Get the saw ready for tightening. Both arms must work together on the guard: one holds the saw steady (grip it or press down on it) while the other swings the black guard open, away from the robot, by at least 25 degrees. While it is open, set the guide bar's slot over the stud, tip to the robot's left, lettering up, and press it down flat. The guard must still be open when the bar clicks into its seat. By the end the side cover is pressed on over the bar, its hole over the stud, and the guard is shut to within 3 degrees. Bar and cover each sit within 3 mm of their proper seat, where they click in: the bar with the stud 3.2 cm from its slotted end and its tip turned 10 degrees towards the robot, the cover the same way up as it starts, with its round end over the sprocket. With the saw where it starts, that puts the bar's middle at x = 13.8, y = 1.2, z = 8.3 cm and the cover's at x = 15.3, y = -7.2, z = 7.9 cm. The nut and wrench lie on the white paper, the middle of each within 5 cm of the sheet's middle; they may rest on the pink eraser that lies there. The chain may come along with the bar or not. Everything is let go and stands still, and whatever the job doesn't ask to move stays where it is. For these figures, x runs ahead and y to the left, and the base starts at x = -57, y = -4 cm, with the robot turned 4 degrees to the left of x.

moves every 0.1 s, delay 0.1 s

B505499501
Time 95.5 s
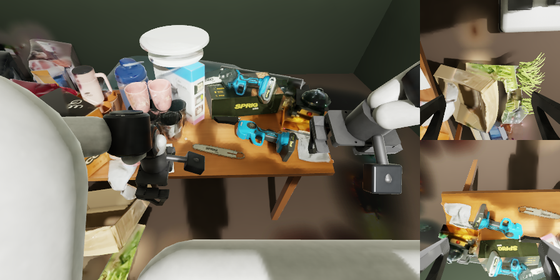C546 R565584318501595530400501501090e624550245 L471618317501600498501498400089e417530265

B510497500
B514496500
B517495499
B518495499
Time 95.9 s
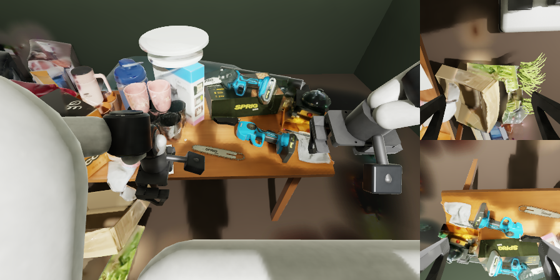C546 R565584319501595530400501501090e624550245 L471618317501600498501498400089e417530265

B518495499
B518495499
B518494500
B519494500
